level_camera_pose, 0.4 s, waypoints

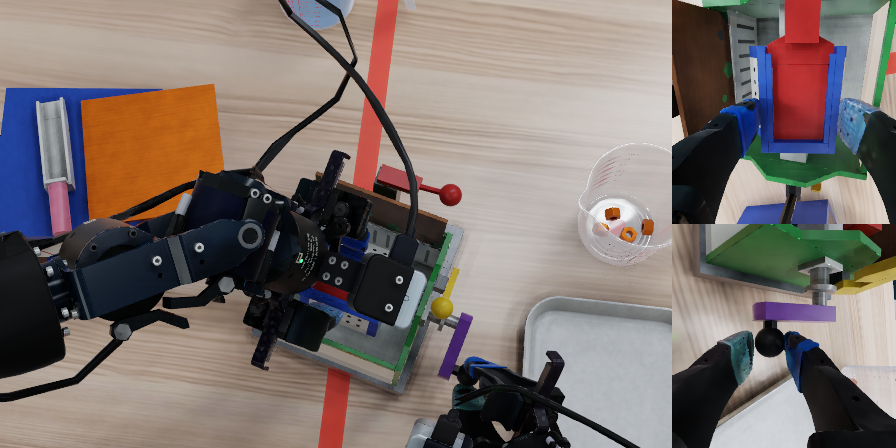R 108 863 168, -32 58 75, 27 -70 66, 19. L 6 817 238, 38 92 10, -36 25 -90, 49. Camera 913, 0 94 33, 100 0 0
R527716292468558575527430566019 L502704309538592510464525410049

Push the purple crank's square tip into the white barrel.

R526715293467556575528429565015 L502704309538592510464525410030
